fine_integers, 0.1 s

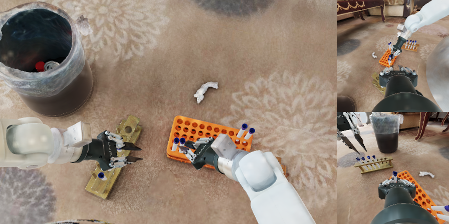R 443 62 85, 24 68 -69, 93 -36 -3, 12. L 351 149 204, 33 -62 -71, -88 -47 -1, 25. Camera 87 -15 1212, 36 12 -92, 31 -95 0
44324,6222,8474,-20935,-14148,-8604,1180,35061,14898,20354,22200,-13420,9192,2479

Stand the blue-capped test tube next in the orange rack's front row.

44353,6380,7620,-21003,-14286,-8525,0,35069,14882,20365,22187,-13430,9199,2578
